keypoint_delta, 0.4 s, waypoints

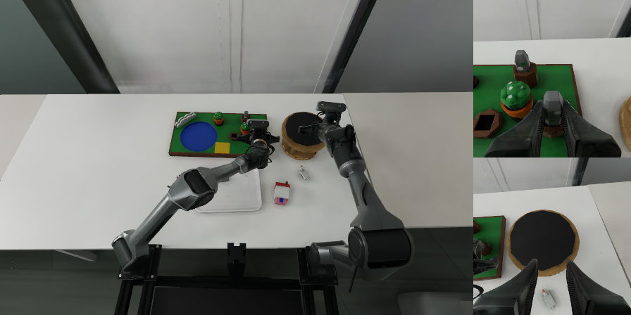R 285 652 505, 14 71 69, 99 -3 -17, 32. L 89 820 626, 3 49 87, 100 0 -3, 20. Camera 907, 0 86 52, 100 0 0

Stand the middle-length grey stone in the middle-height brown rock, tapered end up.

R500500500496500501504500499 L499508500487504499512503498
